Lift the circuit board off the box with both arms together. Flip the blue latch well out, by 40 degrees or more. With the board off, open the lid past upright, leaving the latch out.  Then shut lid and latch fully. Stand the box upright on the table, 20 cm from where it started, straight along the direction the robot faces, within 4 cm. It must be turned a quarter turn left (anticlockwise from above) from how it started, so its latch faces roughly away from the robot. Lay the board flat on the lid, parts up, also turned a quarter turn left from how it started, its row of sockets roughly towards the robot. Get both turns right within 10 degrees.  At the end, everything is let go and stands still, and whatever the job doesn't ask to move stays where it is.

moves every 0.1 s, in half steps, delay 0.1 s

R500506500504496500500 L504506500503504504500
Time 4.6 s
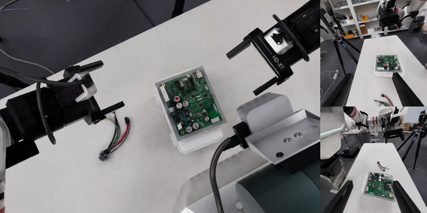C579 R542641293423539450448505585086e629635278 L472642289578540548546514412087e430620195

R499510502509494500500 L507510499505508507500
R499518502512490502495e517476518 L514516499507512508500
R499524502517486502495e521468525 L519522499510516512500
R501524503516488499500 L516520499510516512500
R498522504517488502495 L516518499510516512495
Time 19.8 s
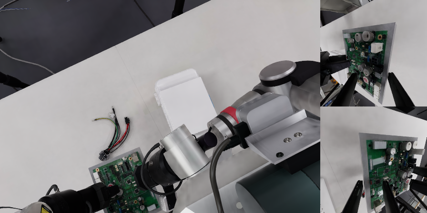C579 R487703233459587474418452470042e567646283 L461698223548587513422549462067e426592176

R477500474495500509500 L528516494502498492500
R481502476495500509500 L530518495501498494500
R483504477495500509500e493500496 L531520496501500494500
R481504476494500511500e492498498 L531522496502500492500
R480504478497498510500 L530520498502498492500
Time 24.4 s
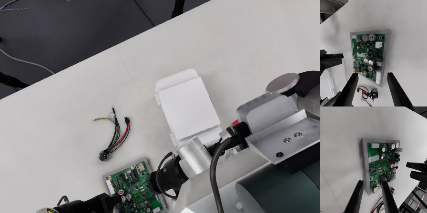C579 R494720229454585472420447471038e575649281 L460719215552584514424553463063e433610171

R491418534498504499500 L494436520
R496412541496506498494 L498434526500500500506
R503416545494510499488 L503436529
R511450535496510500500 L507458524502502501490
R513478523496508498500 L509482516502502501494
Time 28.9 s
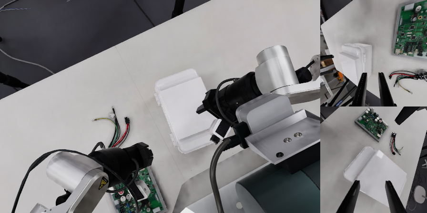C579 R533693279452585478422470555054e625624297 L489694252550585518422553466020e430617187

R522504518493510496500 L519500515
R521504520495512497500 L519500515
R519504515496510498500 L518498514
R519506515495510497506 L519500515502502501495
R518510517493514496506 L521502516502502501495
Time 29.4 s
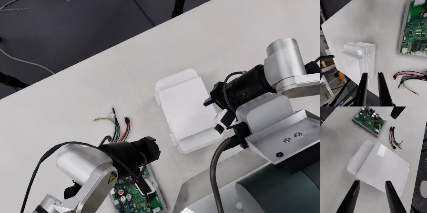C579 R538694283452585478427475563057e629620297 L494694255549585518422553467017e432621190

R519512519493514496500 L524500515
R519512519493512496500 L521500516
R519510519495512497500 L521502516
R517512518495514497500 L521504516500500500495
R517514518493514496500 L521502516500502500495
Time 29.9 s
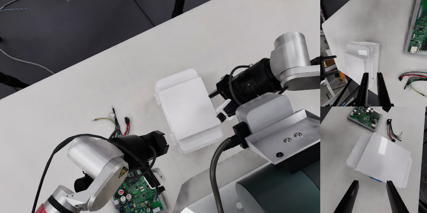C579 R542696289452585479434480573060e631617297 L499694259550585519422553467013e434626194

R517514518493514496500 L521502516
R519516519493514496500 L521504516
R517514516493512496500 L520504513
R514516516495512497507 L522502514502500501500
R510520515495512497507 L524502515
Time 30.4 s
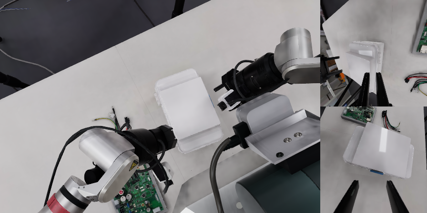C579 R546700294452585480443487581063e632617296 L505695263550585519422553468011e438631198

R512524511493512496500 L527502514
R509522509493512496500 L524504515
R509520509495512497500e500516487 L522504514
R503512504496508498500e502512488 L511502508
R501514498496506498500 L512500507502502501495
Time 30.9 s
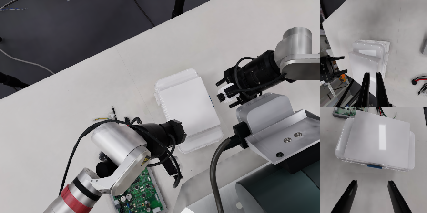C579 R549704297453586481451492587066e632619295 L510695266550585519422553468011e441635202

R498520499496506498500 L516502508501500503495
R498522499496508498500 L518502509
R499518497496506500500 L516502508
R499516497496506500500 L514502507
R499518497496506498500 L512500507
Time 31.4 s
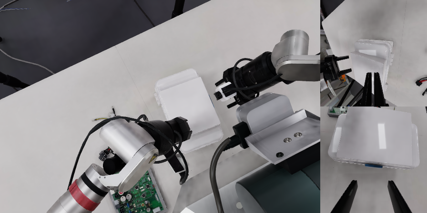C579 R548708298453586481456495590066e631622294 L514695269549585520421553468002e444637205

R498516495 L512502507
R500514496498504499500 L511502506
R499512497 L509502505
R499512497496504498500 L508502506
R500512496 L509502505
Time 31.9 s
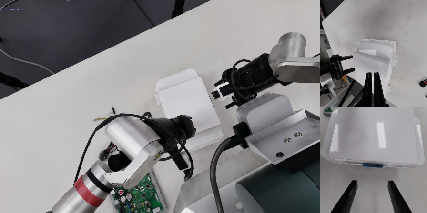C579 R548712298453587482459497591066e630624293 L516695270549585520421553468002e445639206

R497508496 L505500503
R497506496497502501500 L505502503500502500496
R497506496 L505502503
R497508496 L507500504
R497508496498502499500 L507500504
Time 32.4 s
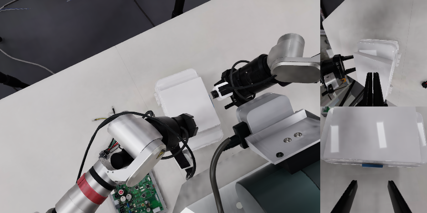C579 R548713298453586481460498592066e629625293 L518695271549585519421553469000e446639208

R497508496 L505502503
R499508497500502500500 L505502503
R500508496 L505502503
R498508495498502499500 L505502503
R498510495496504498500 L505502503
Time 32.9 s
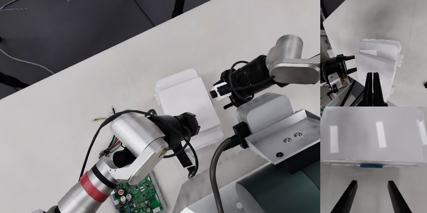C579 R548714298453587482462499593066e628626292 L519695271549585519421553469000e447640209

R500510496 L507500504
R499508497 L505502503
R497504496 L504502502
R497502496
R500502496
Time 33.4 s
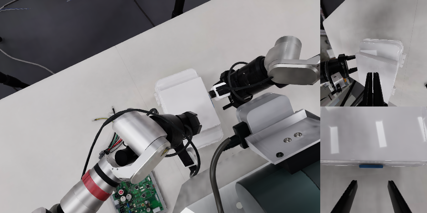C579 R548716298454587482463500593066e627627292 L520695272549585519421553469000e448640209

R500502496
R500502496
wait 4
R496504495 L499502497502500501508
R488506493 L499506497
R482508491 L500508496
R478510491 L497512496
R478510491 L498512495
R477510492500500500495 L497514494
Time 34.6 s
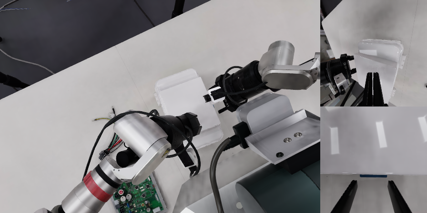C579 R543718295453587481463500593066e625630291 L520697271549585520421553469000e448641208

R477512492500500500495 L496516495
R485510494 L495512497
R490510497 L493512496
R491512500 L493514496
R491508500 L494514494
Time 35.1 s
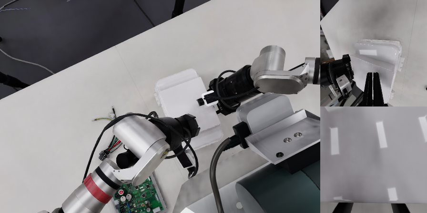C579 R540722293454587481464501593062e622634290 L519700271549585520421553469000e448641207

R495504502 L496508495
R496502503502498501495 L496508495
R498500504502498501495 L494508494
R498498504500500500495 L494508494
R498498504500500500495 L494508494
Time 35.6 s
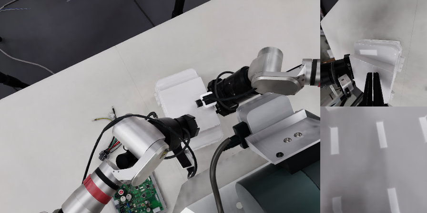C579 R539722293454586481463500593057e621634290 L519700271549584521421554470000e448641207

R498500504500500500495 L494508494
R499500502500500500495 L494508494
R497498501500500500495 L494508494
R498500499500500500495 L494508494
R500500500500500500495 L494508494
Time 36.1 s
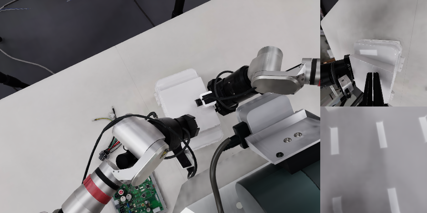C579 R539722293454587481463500593049e621634290 L519700271549584521421554470000e448641207

R500500500500500500495 L494508494
R501500498500500500495 L494508494
R501500498500500500495 L494508494
R500500500500500500495 L494508494
R503498499501500498508 L494508494
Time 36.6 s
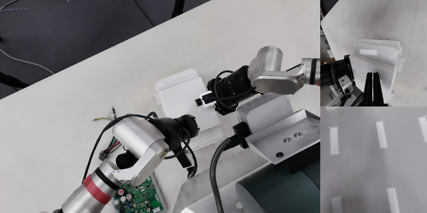C579 R539722293454587481463500593048e621634290 L519700271550584521421554470000e448641207

R506498501 L494508494
R510494503503500495500 L494508494
R515492506503500490500 L494508494
R516490508503500490500 L494508494
R517488511505500491500 L494508494
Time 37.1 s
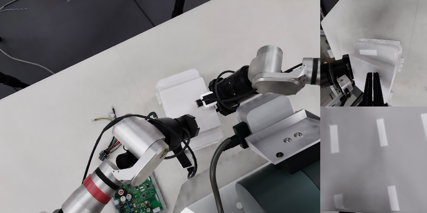C579 R541721293459589483463501593048e621634290 L519700271550584521421554470000e448641207

R514486512507500490500 L494508494
R512486511506500489500 L494508494
R510484512505500491500 L494508494
R509482514506500492500 L492508494
R507482513507500490500 L492508494
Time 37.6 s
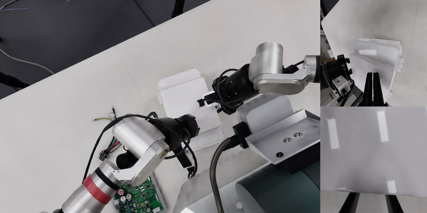C579 R545718294468594486463501593048e622632292 L520700271550584521421554470000e448641207

R505482512507500490500 L492508494
R501488512 L492508494
R499488511504500497500 L492510494
R500484509503500495500 L492510494
R500484509505500496500 L492508494
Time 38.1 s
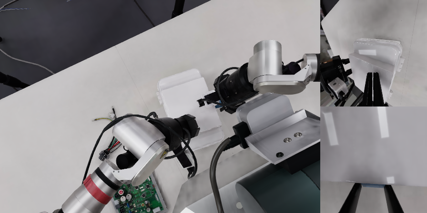C579 R547715295475596488463502593048e622631293 L519700271550584521421554470000e448641207

R497486510505500496500 L492508494
R498486508505500496500 L494508494
R496490507 L494508494
R496494507 L492508494
R496496507503500499500 L494508494
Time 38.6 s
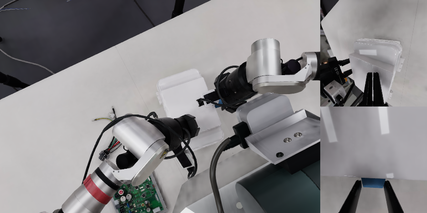C579 R547713295478597490464501593048e621631294 L519700271550584521421554470000e448641207

R496496507503500499514 L494508494
R496496507502498501509 L494508494
R498498504 L494508494
R500500504 L494508494
L494508494
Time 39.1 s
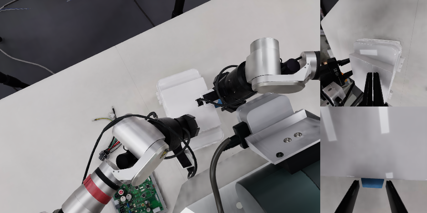C579 R546712296478597491463500593057e621631294 L519700271550584521421554470000e448641207

L494508494
R502500501498500504500 L494508494
R500502500496500507500 L494508494
R504508497493502514500 L494508494
R501508498491500522500 L494508494
R504506500494500515500 L494508494
R503506499495502513500e516498486 L494508494
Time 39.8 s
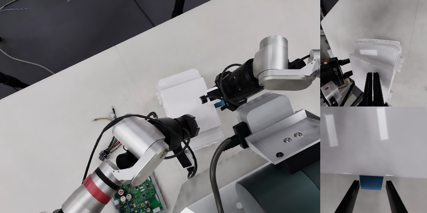C579 R546713296466593486463500593057e625629293 L519700271550584521421554470000e448641207

R501506498493502517500e517498484 L494508494
R503506499492502516500 L494508494
R503504499493500512500 L494508494
R503504499495500513500 L494508494
R503506499493502517500 L494508494
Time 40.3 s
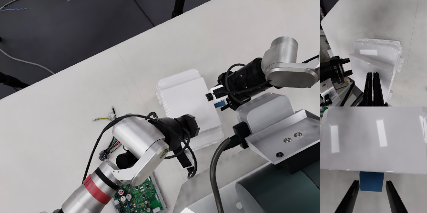C579 R546714296453586481462500593057e628628291 L519700271550584521421554470000e448641207

R502508501492502516500 L494508494
R502506501493502512500 L494508494
R502504501495502513500 L494508494
R501504498493502517500 L494508494
R500506500493502517500 L494508494
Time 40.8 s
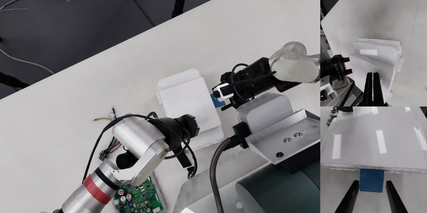C579 R546715296441577476462500592057e629628289 L519700271550584521421554470000e448641207

R500504500495502509500 L494508494
R500504500494502506500 L494508494
R498502499495502509500 L494508494
R501502498497502505500 L494508494
L494508494
